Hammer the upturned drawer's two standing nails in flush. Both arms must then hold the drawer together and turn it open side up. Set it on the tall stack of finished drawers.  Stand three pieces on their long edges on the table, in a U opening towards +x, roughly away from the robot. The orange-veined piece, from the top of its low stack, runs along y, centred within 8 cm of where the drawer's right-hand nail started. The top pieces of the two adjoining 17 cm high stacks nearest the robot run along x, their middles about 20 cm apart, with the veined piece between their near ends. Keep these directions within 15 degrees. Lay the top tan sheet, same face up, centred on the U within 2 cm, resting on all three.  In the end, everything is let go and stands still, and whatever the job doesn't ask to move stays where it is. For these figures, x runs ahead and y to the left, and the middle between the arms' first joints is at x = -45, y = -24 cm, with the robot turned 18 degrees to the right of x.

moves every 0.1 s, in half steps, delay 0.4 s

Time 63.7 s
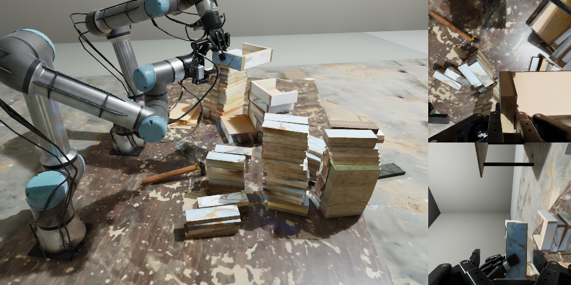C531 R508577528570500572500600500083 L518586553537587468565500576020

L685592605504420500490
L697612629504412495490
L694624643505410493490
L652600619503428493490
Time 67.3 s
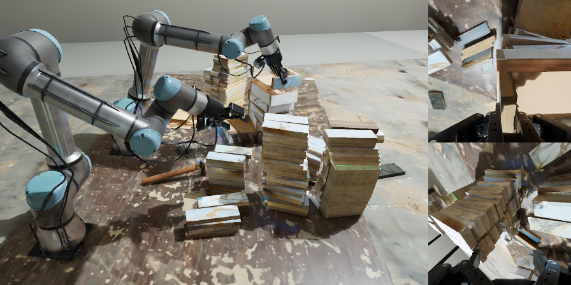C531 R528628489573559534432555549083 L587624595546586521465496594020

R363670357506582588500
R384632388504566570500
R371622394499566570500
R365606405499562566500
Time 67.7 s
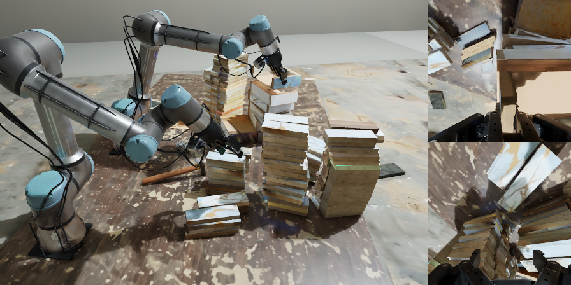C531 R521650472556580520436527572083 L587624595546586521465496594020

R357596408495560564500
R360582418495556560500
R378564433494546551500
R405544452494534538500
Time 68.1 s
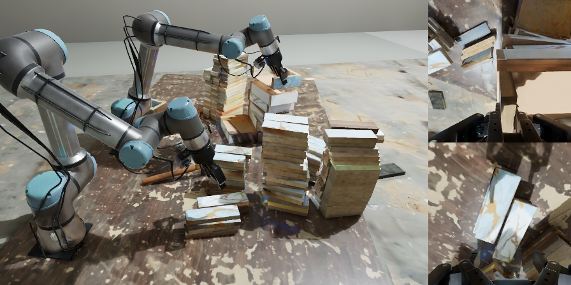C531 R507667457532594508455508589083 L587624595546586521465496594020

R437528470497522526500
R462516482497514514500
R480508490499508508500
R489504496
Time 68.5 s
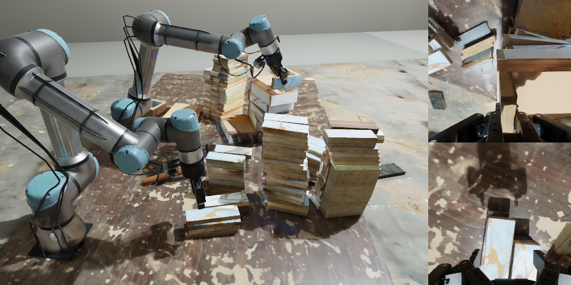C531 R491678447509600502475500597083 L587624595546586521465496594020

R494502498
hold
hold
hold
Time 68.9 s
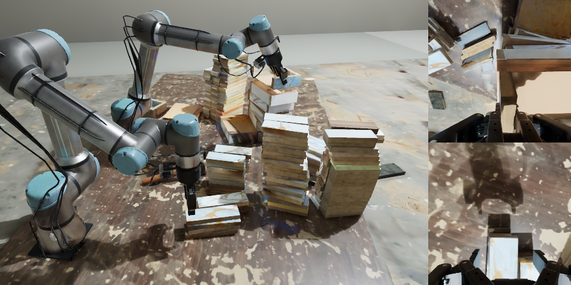C531 R485680444501600500482500598083 L587624595546586521465496594020

hold
hold
R500508500 L500508500
R501516498 L500514500
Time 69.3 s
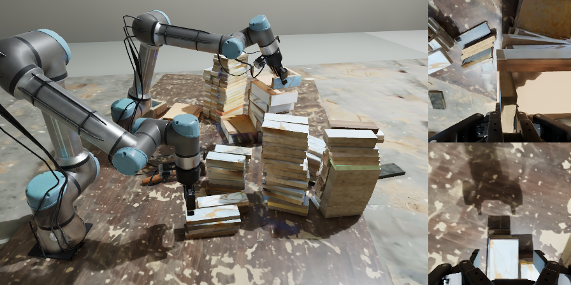C531 R484681444500600500483500599083 L587624595547586521465497594020

R503526499 L500524500
R503534499 L498532499
R503538499500498500500 L500532500
R501542498 L500532500
R501542498 L500530500
R501544498 L500526500
R500540500 L500524500
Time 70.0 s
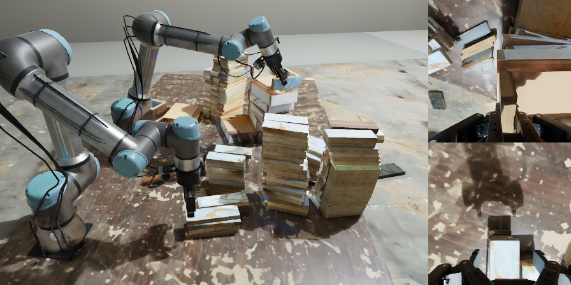C531 R484683444500600500483500599083 L587626595547586521465497594020

R500538500 L498520499
R500528500 L498516499
R500518500 L498512499
R500512500 L500510500499500502524
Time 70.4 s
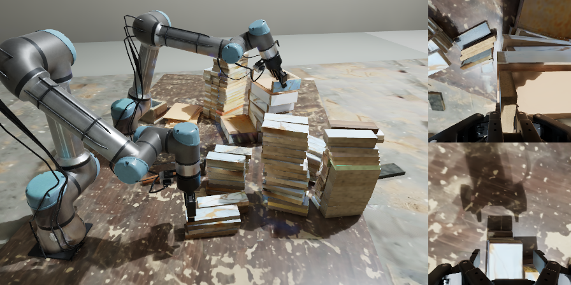C531 R485688444500600500483500599083 L587628595547586521465497594020

R500506500 L500508500499500502524
R500504500500498500460 L500506500499500502524
R500502500500498500460 L500504500499500502524
R500502500500498500460 L496496499500500500524
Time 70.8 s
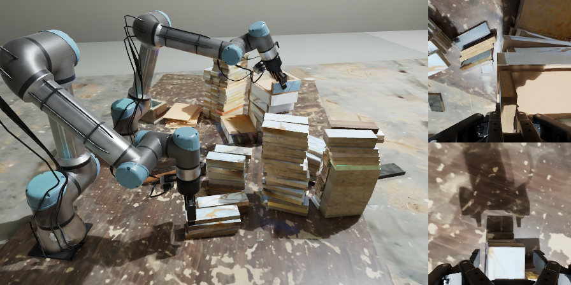C531 R485691444500600500483500599083 L587630595547586521465497594020

L493488497500500500509
R500500500500500500460 L489478496
R500500500500500500460 L485468494
R500500500500500500460 L485468494
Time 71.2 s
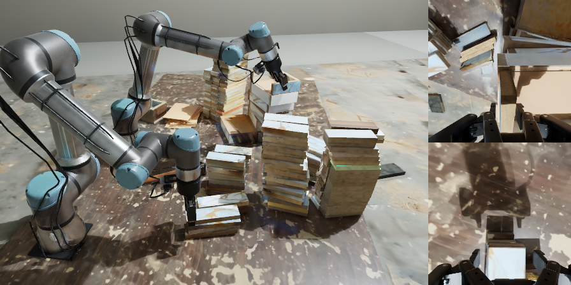C531 R485692444500600500482500598071 L587631595546586520465497594044

R500494500500500500460 L485462494
R500486500 L486460493
R500476500 L488456493
R500466500 L488452493
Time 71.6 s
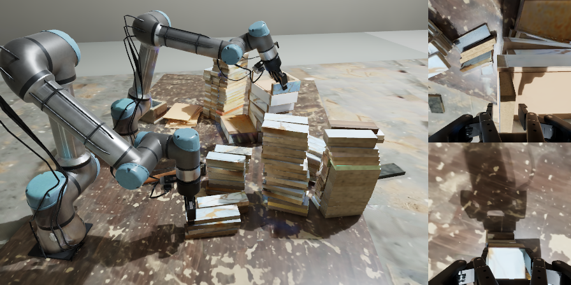C531 R485692444500600500482500598056 L586629595546586520465497594044

R503458499 L489450494
R502454501 L489448496
R502456501 L491450496
R502460501 L493454497
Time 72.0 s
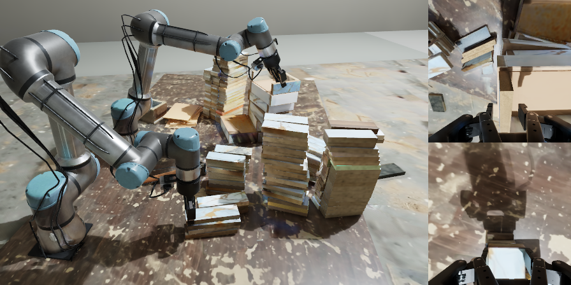C531 R484691444500600500482500598056 L584626594546586520465497594044

R502470501 L494464498
R502478501 L496474499
R503486499 L496482499
R503490499 L498488499
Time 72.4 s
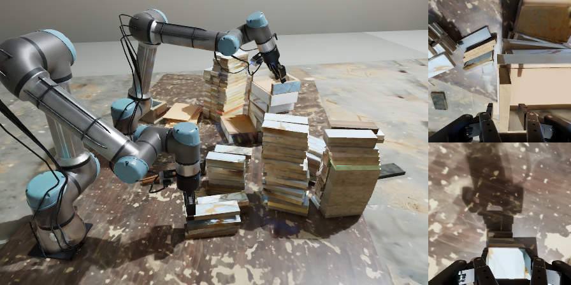C531 R484686444500600500482500598056 L583621594546586520465497594044

R503494499 L498492499
R502494501 L500496500
R502496501
hold
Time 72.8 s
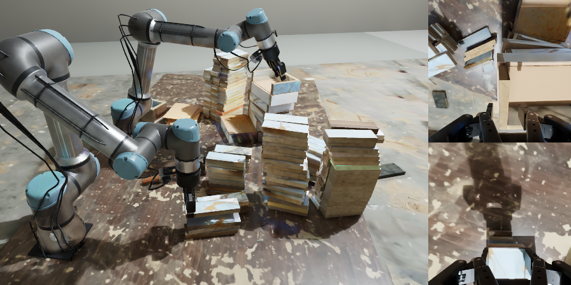C531 R484684444500600500482500598056 L583617593546586520465497594044

hold
hold
hold
hold
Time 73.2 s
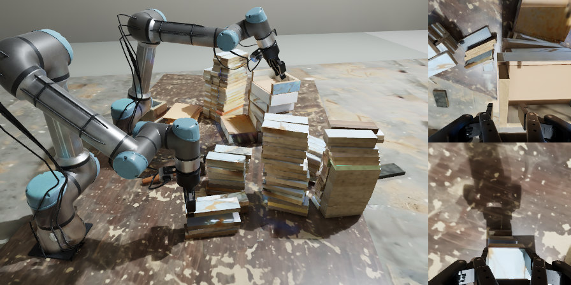C531 R485683444500600500482500598056 L582616593546586520465497594044

L479496492493502502500
L436482478476510502500
L391466461459516502500
L377460458454518502500
L400466465463514501500
L432476477474510501500
L462486488485506499500
L481494495494502500500
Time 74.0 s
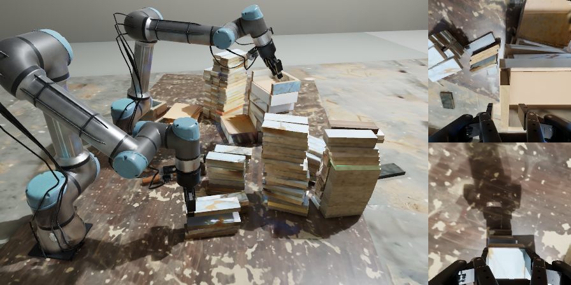C531 R485683444500600500482500598056 L577615591547588512468504595044

L490496498
L496498500
hold
hold
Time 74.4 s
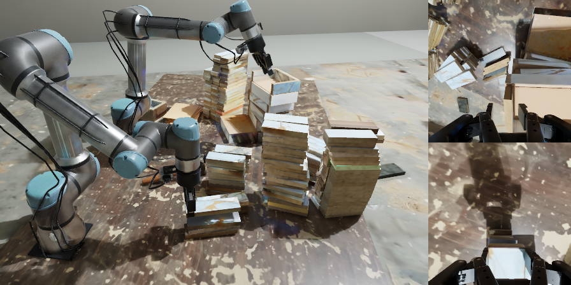C531 R485683444500600500482500598056 L567612588547588498473516595044

hold
L493514497499502504500
L471546487492510510500
L435592474485520518500
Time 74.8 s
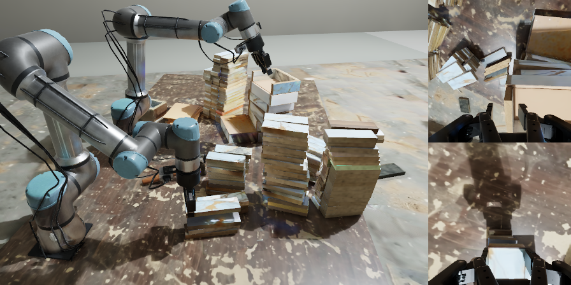C531 R485683444500600500482500598056 L566611587547588498473517595044

L389640459474532529500
L343680441463542535500
L364648451468536529500
L332660441460540532500
L306662436451542533500
L341626447460534526500
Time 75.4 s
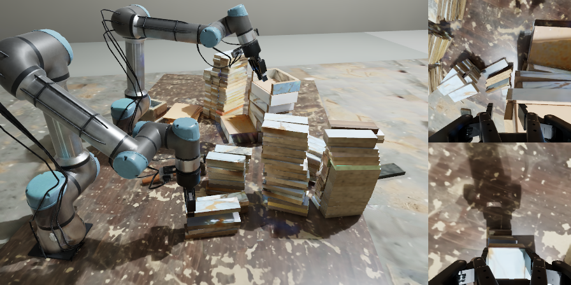C531 R485683444500600500482500598056 L559621585540591490478520595044

L315628440452534527500
L305616438448532525500
L297606437444530524500
L310588442448526519500
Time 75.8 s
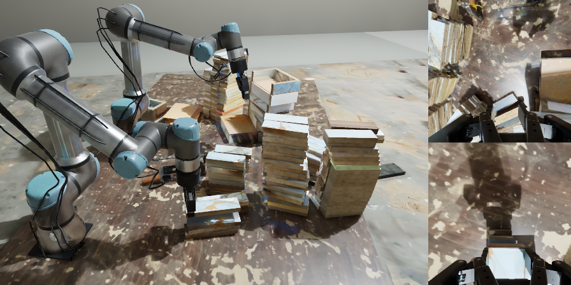C531 R485683444500600500482500598056 L536643577521592466492536593044

L349564454458518514500
L398540470471512508500
L441522482483506504500
L471512491490504503500
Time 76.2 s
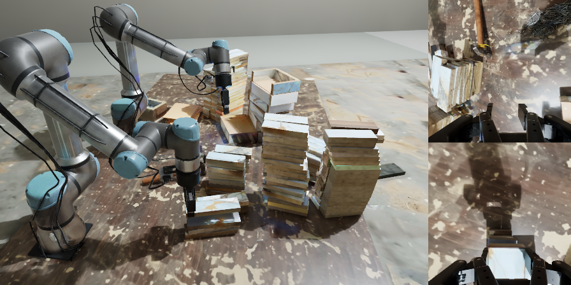C531 R485683444500600500482500598056 L517655571508585449498552586044

L487504495
L494502498
hold
hold
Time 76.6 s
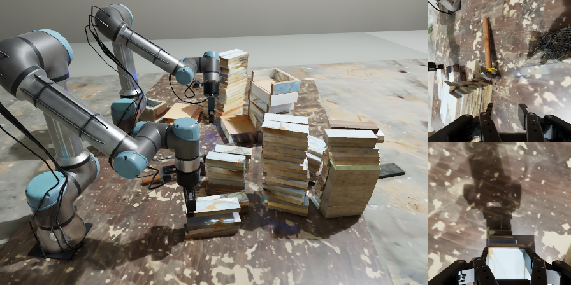C531 R485683444500600500482500598056 L501662566500577437500563577044

hold
hold
hold
R506490513504502495490
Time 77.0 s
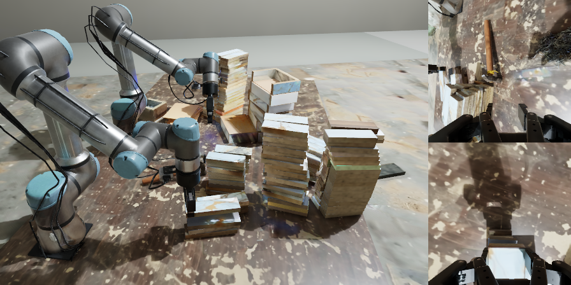C531 R485683444500600500482500598056 L501662566499576436500564576044

R520464548513508483490
R538422599525516467490
R549372659542522452490
R548322708558524441490
R535348675550518452490
R520322693559514451490
R498312694562508455490
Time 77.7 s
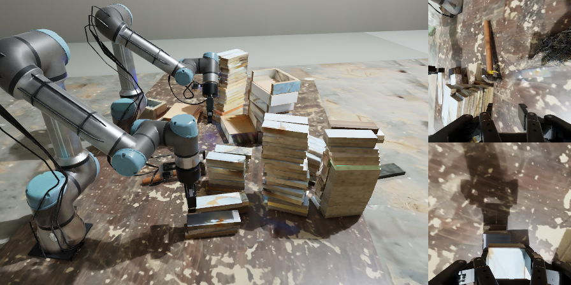C531 R487679449506600505485496599056 L501662566499576436500564576044

R492348653549506465490
R480350646548502469490
R477380613538500478490
R481416580527500485490
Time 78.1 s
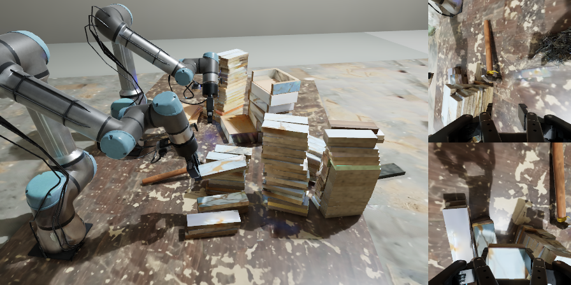C531 R492657474531591527490475596056 L501662566499577436500564577044

R486446550516500491490
R491470529508500495490
R494486515
R497494507
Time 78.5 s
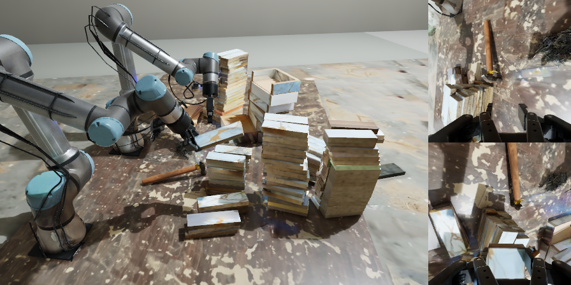C531 R490641490542580543487459590056 L501662566499577436500564577044

R499498504
hold
hold
hold
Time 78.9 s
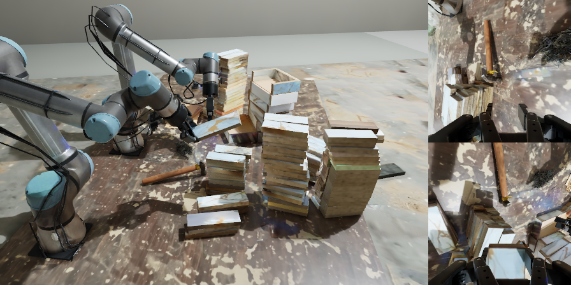C531 R489637493544578545486456589056 L501662566499577436500564577044

R503506514503498503490
R513520550512496509490
R524544607523490517490
R530572671534486528490
R522604732543482540490
R514590697534484534490
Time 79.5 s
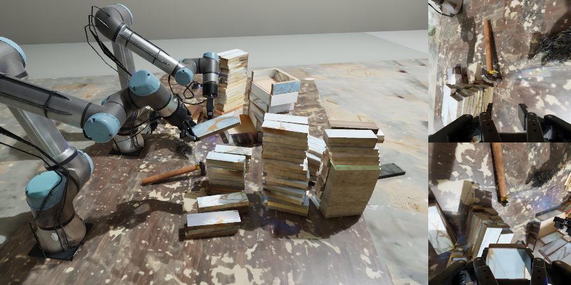C531 R489637494544577546486455588056 L501662566499577436500564577044

R492614728536482541490
R467630742536480547490
R466608692528484538490
R447620698527484542490
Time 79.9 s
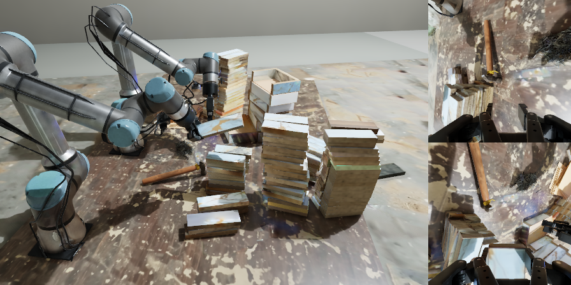C531 R492644512533575558487443581056 L501662566499577436500564577044

R437616679521486540490
R440600650517488534490
R454574607512490524490
R469546565507494515490
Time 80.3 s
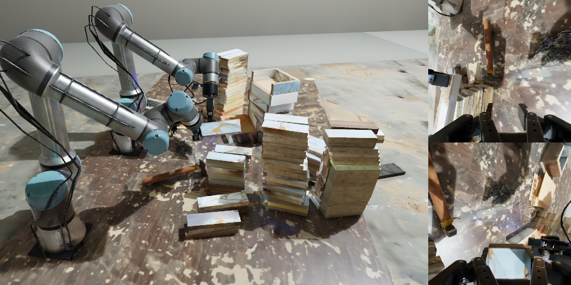C531 R490658538516570570492430571056 L501662566499577436500564577044

R485526535504496508490
R494512517
R497506507
R501502503
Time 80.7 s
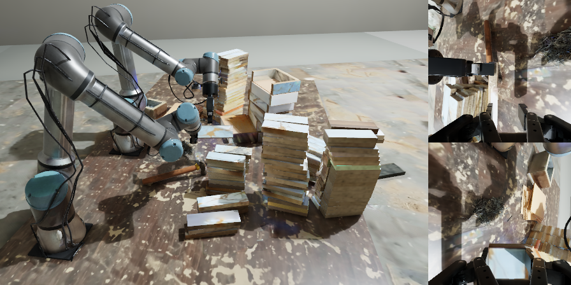C531 R483671558502565576499424565056 L501662566499577436500564577044

hold
hold
hold
hold
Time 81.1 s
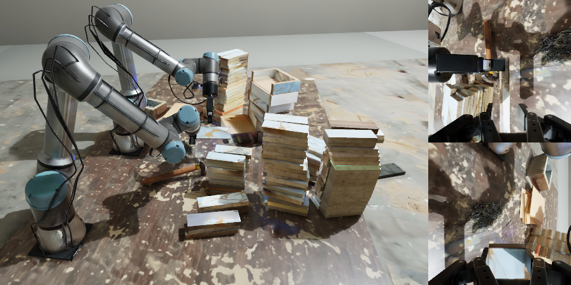C531 R482672560500564577500423564056 L501662566499577436500564577044

hold
L501506496
L501510492
L501518485
L501526481
L500530477
L499534474
L500536472
L500536472
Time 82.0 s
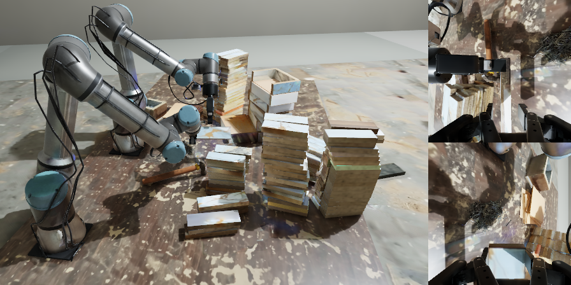C531 R482672560500564576500424564056 L501663565500576436500564576044

L499532474
L500530477
L499522485
L500516489
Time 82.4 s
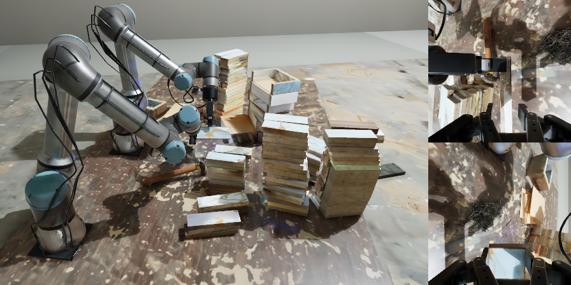C531 R482672560500564576500424564056 L501666562500576436500564576044

L500510496500500500460
L499506497500500500460
L500504500500500500460
hold
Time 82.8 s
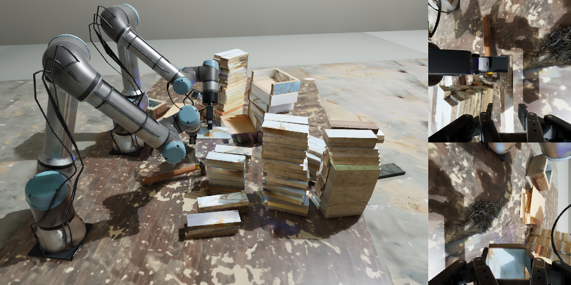C531 R482672560500564576500424564056 L501669559500576436500564576044

L500502500500500500463
L500502500500500500477
R500500500500500500523 L500500500500500500480
R500500500500500500523 L500500500500500500480
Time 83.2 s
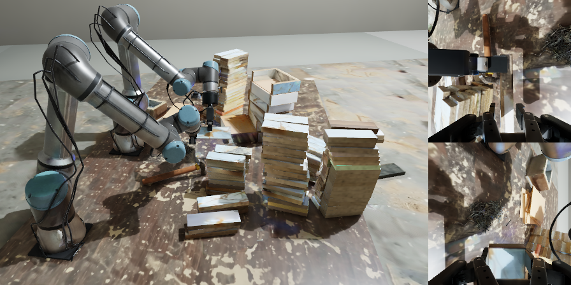C531 R482672560500564576500424564056 L501670559500576436501564576030

R499500502500500500523 L500500500500500500480
R499500502500500500523
R500496496500500500522
R500492487500500500505
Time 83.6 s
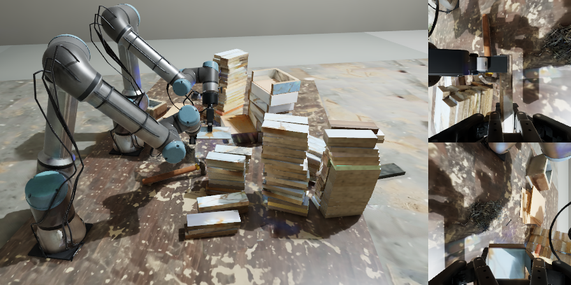C531 R482672560500565576500424565056 L501670559500576435501565576020

R500484478
R500478470
R503476465 L500502500503504499490
R503474463497502501500 L497504501503506497490
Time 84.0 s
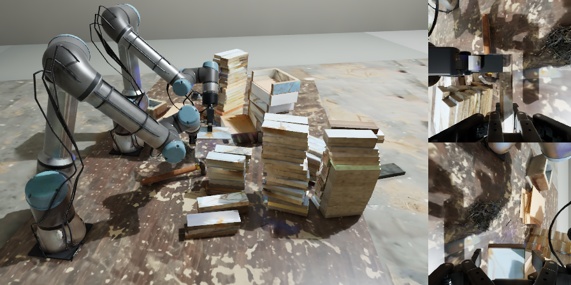C531 R482672560500564576500424564079 L501671559500576436500564576020

R505476459 L494510504509518493490
R507476458493502502500 L492516505512528490490
R510478457491502501500 L486522508516538485490
R512480456489502500500 L486526510519546484490
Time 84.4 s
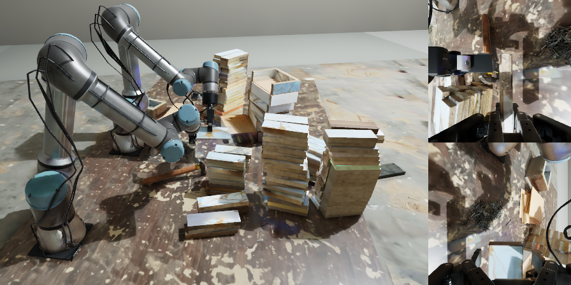C531 R482670557500564576500424564079 L501671559500577436501564577020

R515480454487504500500 L483530511520552482490
R515482454487504501500 L482530513522554481490
R515482454487504501500 L482532513522556481490
R515482454487504501500 L482534513522556481490
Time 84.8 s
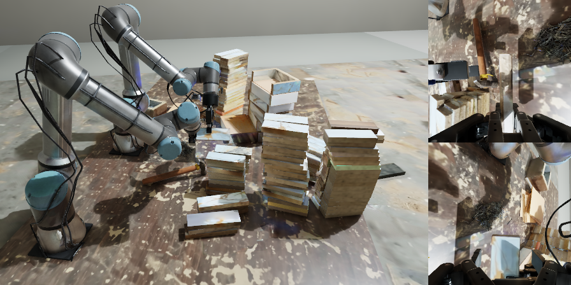C531 R483667552500566575501425566079 L500673560496580440511560579020

R517482455487504501500 L482534513523558479490
R517482455487502501500 L482532513523558479490
R517484455485504501500 L482532513523558479490
R515484454485504501500 L482532513523556479490
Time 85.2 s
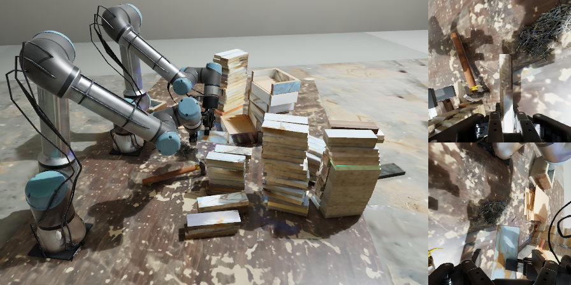C531 R484665547501570572502428570079 L498676561490585449533552579020

R516484452485504501500 L482532513523556479490
R516484452484504503500 L482534513522556481490
R516486452482504502500 L482534513524556481490
R516486452480504501500 L482534513524556481490
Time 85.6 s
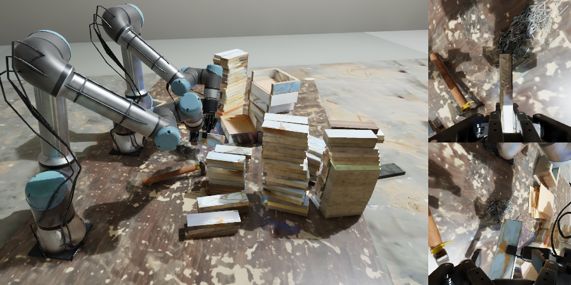C531 R486663542501574568504432574079 L496680562487591460556540573020

R516488452478504502500 L482534515525556479490
R516490452476506502500 L482534515523558479490
R517492455476506502500 L482532513523558479490
R515494459476506502500 L482532513523558479490
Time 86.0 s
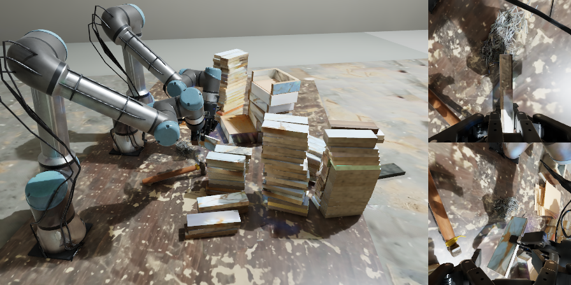C531 R488661536502579562506438578079 L493685564487596473576527559020

R514496463475506504500 L484532513523556479490
R511498464475506504500 L485532511523556479490
R511498466475506504500 L488530510520550482490
R511500466475506504500 L488526508516542485490
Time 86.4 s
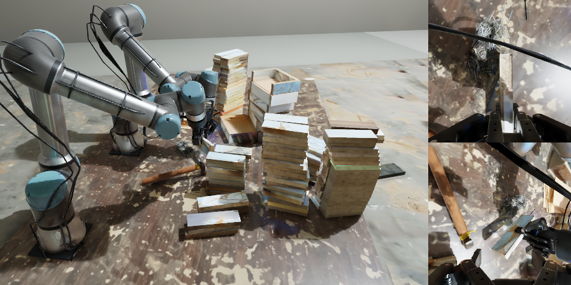C531 R489660531502584555508445583079 L491689565490598484589516543020

R511500466475506504500 L491528507512530490490
R511500464475506504500 L494532504509520493490
R511500464475506504500 L497528503504512495490
R511500464475506504500 L499526502503506497490
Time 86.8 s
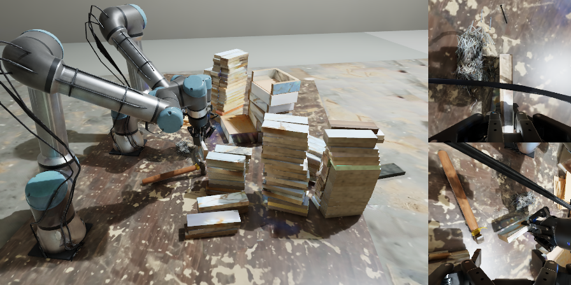C531 R491660527503589546511454588079 L489693567496600495597505523020

R511502466475506504500 L499520502
R511502466475506504500 L499516502
R511502466475506504500 L499512502
R511500466475506504500 L500508500
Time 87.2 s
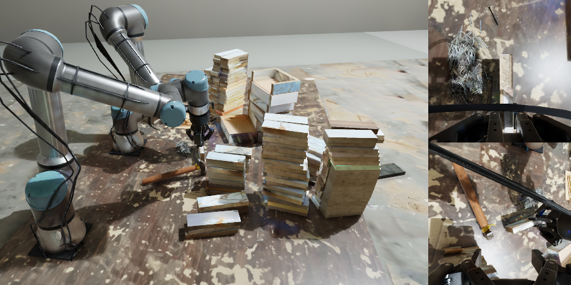C531 R492659523502593537513463592079 L489696567500600500599500513020

R511500464473506503500 L500504500500500500525
R511500464473506503500 L498502499499500502525
R511500464473506503500 L498502499499500502525
R511500466475506504500 L498502499499500502525
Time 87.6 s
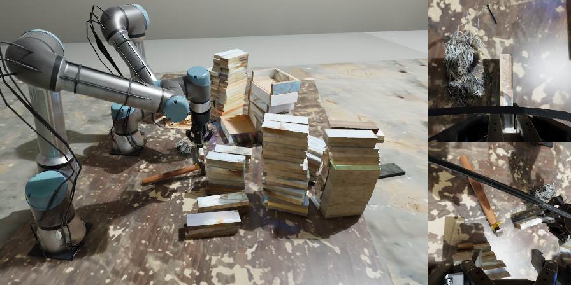C531 R493660519502596527516473595079 L489698568500600500599500512020

R511500466475506504500 L500494500500500500524
R511500466475506504500 L500486500500498500509
R511498466478506502500 L500478500
R510496467480506503500 L502472501
